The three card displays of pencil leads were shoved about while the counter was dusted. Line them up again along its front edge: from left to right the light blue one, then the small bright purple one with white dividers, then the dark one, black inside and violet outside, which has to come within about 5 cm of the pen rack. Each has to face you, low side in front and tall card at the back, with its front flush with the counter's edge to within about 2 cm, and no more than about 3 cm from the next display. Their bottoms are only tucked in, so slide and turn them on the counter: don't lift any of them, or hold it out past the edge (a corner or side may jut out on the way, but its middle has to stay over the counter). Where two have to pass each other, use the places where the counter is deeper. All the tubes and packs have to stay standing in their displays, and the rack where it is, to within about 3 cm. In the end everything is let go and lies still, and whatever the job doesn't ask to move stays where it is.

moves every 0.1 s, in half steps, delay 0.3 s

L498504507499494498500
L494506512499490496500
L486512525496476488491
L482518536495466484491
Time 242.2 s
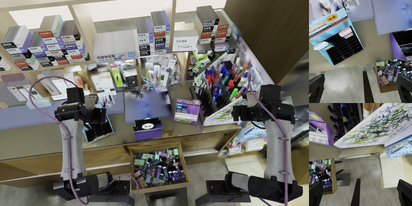C556 R598677351499587549600501500090 L422680352501590544600501497090

L478518541494456479491
L477510542497450480495
L477502540499448478492
L478500537499446478495
L478504534497446480493
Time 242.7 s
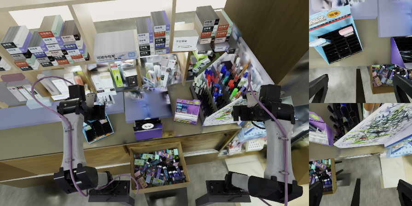C556 R598677351499587549600501500090 L420684356501592539599493512079

L480506533497444480495
L481506532496444481492
L480506530496442481495
L479506528496442481493
L479508526496442481495
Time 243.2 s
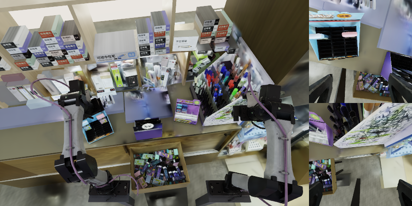C556 R598677351499587549600501500090 L418687363501593536589482542068

L479508526494442482492
L479508526494442482495
L480508523492442483493
L479510518491442482495
L479510516490442483492
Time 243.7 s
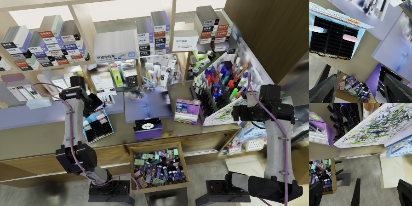C556 R598677351499587549600501500090 L415689370501594534569475568057

L479512516490442483495
L481514514488440484493
L481516512488440484495
L481516512488440484500
L480516510488440484500
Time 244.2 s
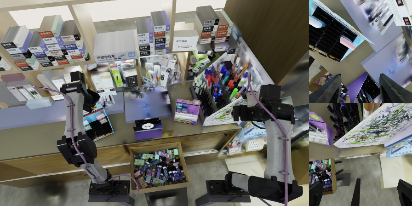C556 R598677351499587549600501500090 L413691376500595532540471587046

L478516511486440485500
L478518511488440487500
L478520511488440487500
L480520510486440488500
L484514502487456490500
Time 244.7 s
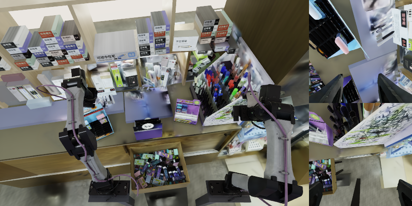C556 R598677351499587549600501500090 L410693383499596529507471596043

L484514499487460492500
L485516494487464492500
L485514496488464494500
L485516494488470494500
L485516494486472495500
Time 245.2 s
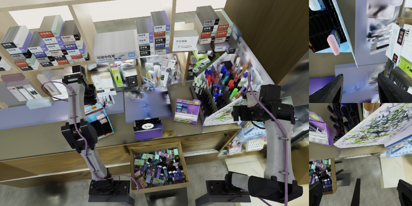C556 R598677351499587549600501500090 L408695388498596526478474594043

L485516494486474495500
L486516495486474495500
L490518490486480495500
L491514484488486497500
L493512480489490498500
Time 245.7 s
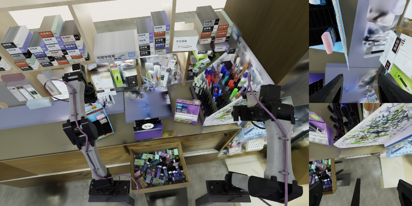C556 R598677351499587549600501500090 L406696391497597525463475590043

L493510480489492498500
L493510480490494500500
L494508482490496500500
L495508484490496500500
L496508488493498500500
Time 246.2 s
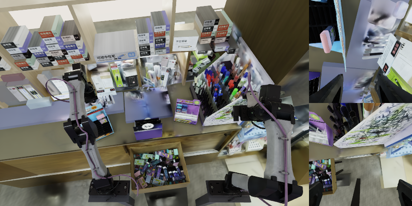C556 R598677351499587549600501500090 L406697392497597524457477588043

L498506494
hold
hold
hold
hold
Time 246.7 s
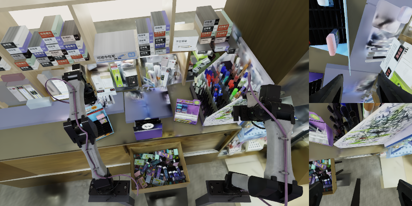C556 R598677351499587549600501500090 L405698390496598520456480588043

L500510500497500500500
L500516500494500499500
L500532500490502497500
L502542499486502495500
L502550499485502496500
L502552496484502495500
L502552496484502495500
L502548496486502495500
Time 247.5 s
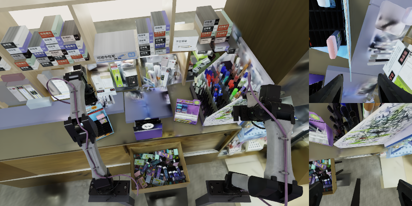C556 R598677351499587549600501500090 L405702390497599516456485588043

L504538495488502497500
L504532495490502497495
L502526499493502498495
L502524499493502498495
L502526499493502498500
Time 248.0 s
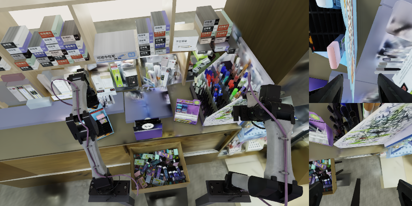C556 R598677351499587549600501500090 L405711389500600507455494589042

L502522499493502498500
L502520499493502498495
L502520499493502498495
L502516499496502498495
L503508498497502500495
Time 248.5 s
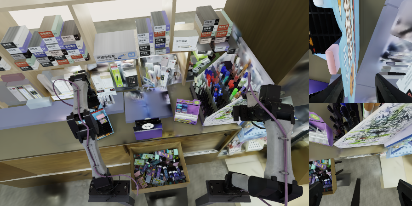C556 R598677351499587549600501500090 L405715389501600503455498589035

L502500499499502498495
L502500499499502498495
L503500498499502498495
L502500499499502498495
L502500499499502498495
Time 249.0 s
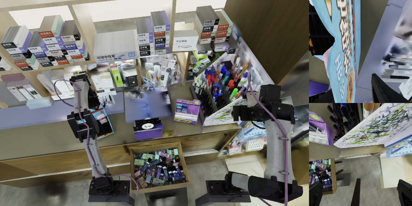C556 R598677351499587549600501500090 L405717389501600501455500589026

L502500499500502500495
L502500499500502500495
L502498499500502500495
L502498499500502500495
L502498499500500500495
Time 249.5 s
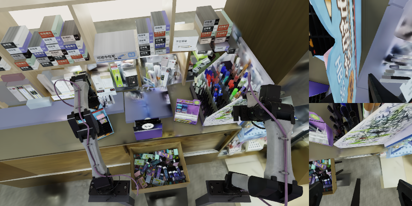C556 R598677351499587549600501500090 L405717389501600500456501590018

L502498499500500500495
L502498499500500500495
L502498499500500500495
hold
hold
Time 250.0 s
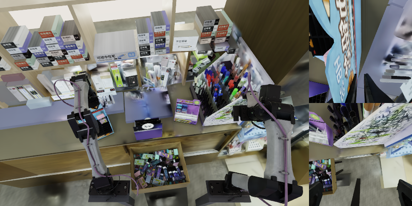C556 R598677351499587549600501500090 L405717389501600500456501590007

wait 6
L502498499
L502496499497502500500
L497496500499506498500
L494496499500510500500
L489500498500520500500
L484502495502526499500
L474502489503536500500
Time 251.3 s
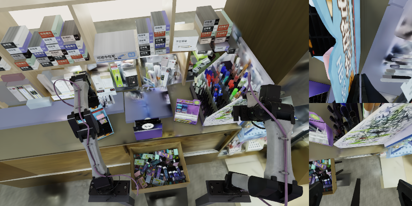C556 R598677351499587549600501500090 L405717389502600499457501590002

L468502481501544502500
L460498477504550502500
L450498477505552504500
L444498475506554505500
L442498476508556507500
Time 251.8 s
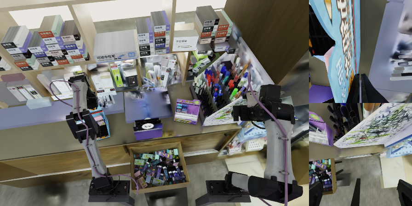C556 R598677351499587549600501500090 L404717386503600497475503597002

L441498474509558508500
L438498474509558508500
L435498474508558511500
L432498476508558511500
L431498474510558513500
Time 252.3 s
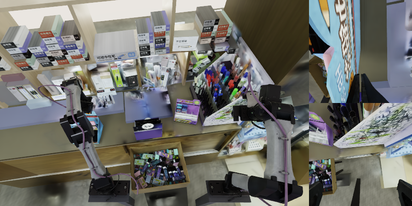C556 R598677351499587549600501500090 L397717378506600496505504600002

L428498471510558513500
L429498468510558513500
L426498468510558513500
L423498468510560513500
L423498468508560514500
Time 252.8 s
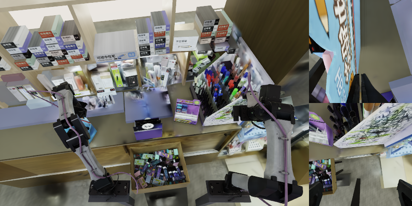C556 R598677351499587549600501500090 L389717370507600496536501593002

L421500464508560514500
L420502463508560514500
L417502460508560514500
L414500459508560514500
L416500461507560512500
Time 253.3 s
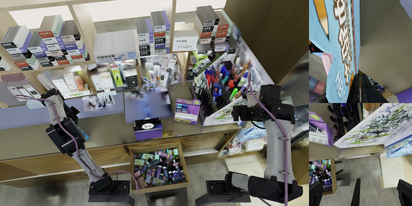C556 R598677351499587549600501500090 L379717361507600496564498577002

L414502462508560511500
L414502462508560511500
L414502465507560510500
L412502469508558511500
L412504476510552510500
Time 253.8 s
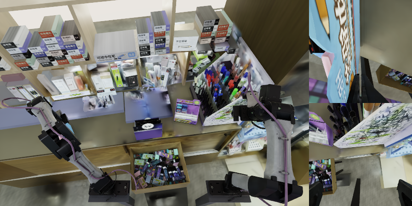C556 R598677351499587549600501500090 L367717350506600495585497553002

L429504488507540510500
L436506495507534510500
L443506500507528510500
L446504501509524508500
L454504505509518508500
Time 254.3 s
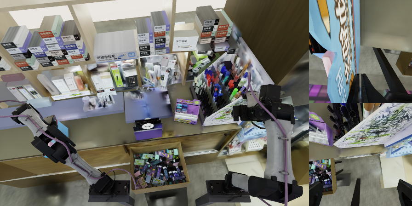C556 R598677351499587549600501500090 L356717341505600495596497528002

L458504507508514507500
L458506507508512507500
L456506508508510507500
L458506507508508507500
L458506507509506508500
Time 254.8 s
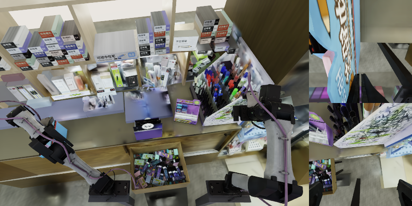C556 R598677351499587549600501500090 L351717338504600495599497516002

L456506508509504508500
L460506510509502508500
L464506512509500508500
L470508513508500507500
L471506514508500507500
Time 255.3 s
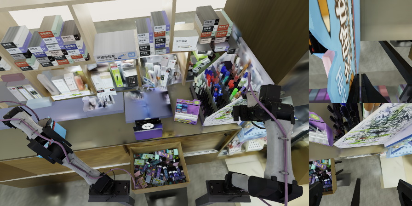C556 R598677351499587549600501500090 L348717337504600495599496512002

L471506514508500507500
L471506514508500507500
L475506514508500507500
L481506512506500505500
L486506511506500505500
L490504510
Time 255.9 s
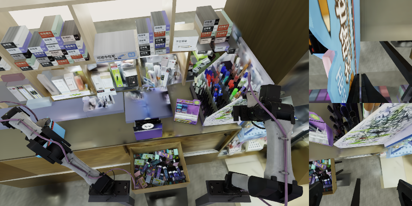C556 R598677351499587549600501500090 L347717337504600496599497512002

L495504506
L502500503
L506500501
L506500501
L506500501
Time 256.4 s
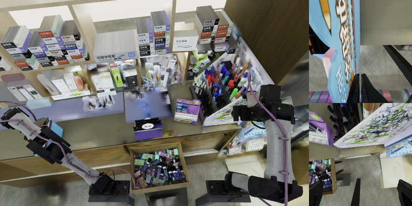C556 R598677351499587549600501500090 L344718338501600498599499512002

L506500501
L506500501
L506500501
L506500501500500497529
L506500501500500497529
L508500497498500497518
L511500492495500496500
L510500490495500496500
L510500490495500496500
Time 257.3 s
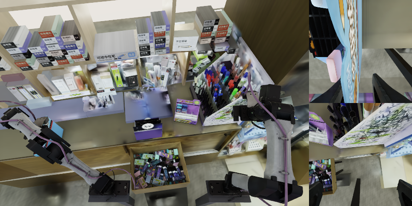C556 R598677351499587549600501500090 L343718339499600501599500512029

L508488491497500500500
L507476492500500503500
L504446495504500512500
L500418497510500520500
L499400498514500525500
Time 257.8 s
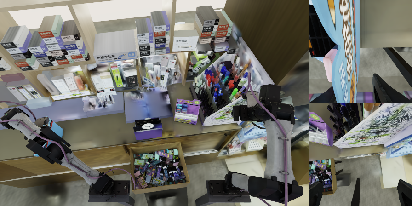C556 R598677351499587549600501500090 L344718339501600500599499512030

L497394500515500526500
L514408502510504520500
L529424506508510514500
L558440507503518508500
L577448510502524506500
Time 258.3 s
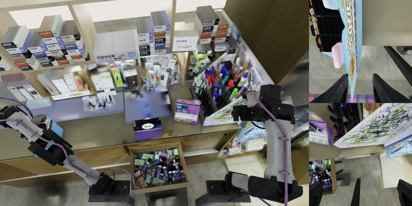C556 R598677351499587549600501500090 L344708338494600505599505512030

L584456509501526504500
L586462508501528504505
L584468509502528503505
L589472508502528503500
L560476507504520505500
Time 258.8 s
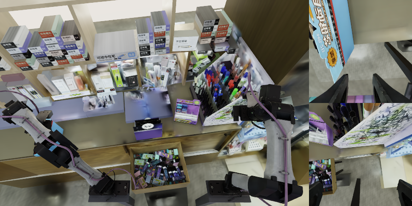C556 R598677351499587549600501500090 L356701340493600506600507501031

L563476508505520504500
L567478510505522504500
L584480509504526502500
L563478510505522504500
L563478510507520502500
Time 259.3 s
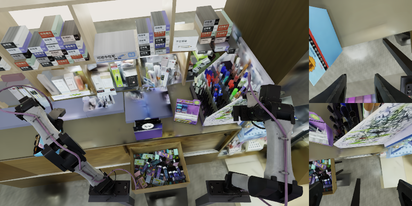C556 R598677351499587549600501500090 L371698341495600506599506485034

L569482508507522502500
L586486508506526501500
L564482509507520502500
L562480509507518502500
L566486508506520501500
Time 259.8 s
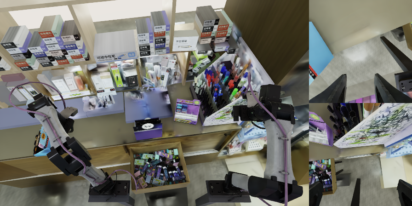C556 R598677351499587549600501500090 L385697343496600506595505470034

L586490508504524499500
L566488505506518501500
L564484505506514501500
L569486506506516501500
L585490506506520501500
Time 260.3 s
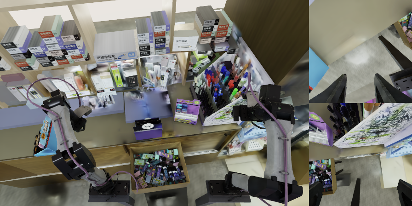C556 R598677351499587549600501500090 L400696345498600508588505453034

L562490503506514501500
L560488503507512500505
L565488506507512500505
L584490509507520500500
L562490506507512500500
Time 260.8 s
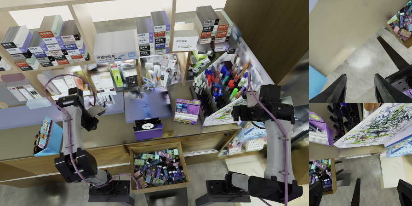C556 R598677351499587549600501500090 L414696347500600509580505440035

L558490507507510500500
L563490508509512498500
L583492510509520498500
L560492510509512498500
L558492511510510500500
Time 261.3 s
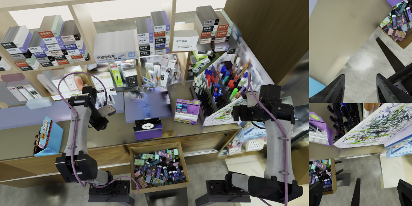C556 R598677351499587549600501500090 L427696348502600509572505430038

L565492514512512499500
L583492518512520499500
L560492517510512500500
L557494522509510498500
L565494526512512499500
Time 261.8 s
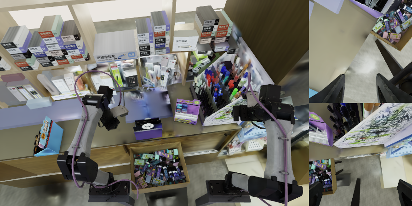C556 R598677351499587549600501500090 L442696348504599509560505420038

L584490529513518498500
L565488526513512498500
L562486529513512498500
L567488530513512498500
L586490531514518499500
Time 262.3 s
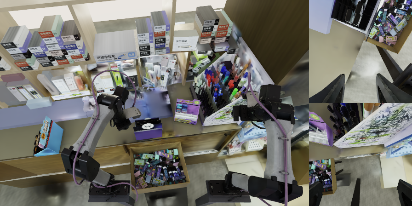C556 R598677351499587549600501500090 L456697349506599509547505412038

L566490525513514498500
L565490526513512498500
L569488528515514496500
L586488531515518496500
L568492524512514496500
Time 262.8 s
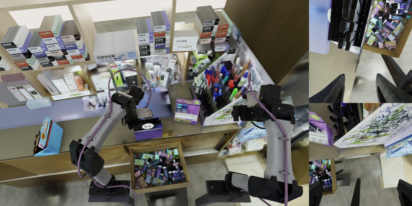C556 R598677351499587549600501500090 L470698350507599510535507407038

L559492526512510496500
L552490523512510496500
L555488524513510498500
L554490519512510496500
L546490521512508496500
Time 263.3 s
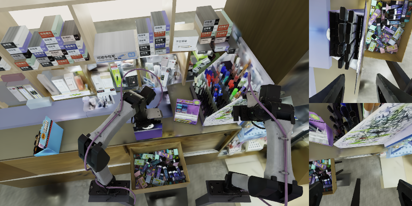C556 R598677351499587549600501500090 L481699352509599511525509403038

L533488520512504496500
L528488521512504496500
L527488520510504497500
L530488520510504497500
L532490519510504497500
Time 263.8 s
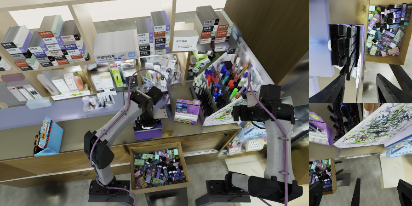C556 R598677351499587549600501500090 L489699353509599512519510402038

L530490517510506497500
L526490518510504497500
L520488517509502496500
L516488518509502496500
L515486516509502496500
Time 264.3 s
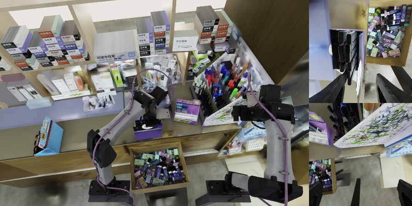C556 R598677351499587549600501500090 L492700354510599512516511402038

L515486516509502496500
L512488516509500496500
L511490514508500497500
L507494510
L505496506
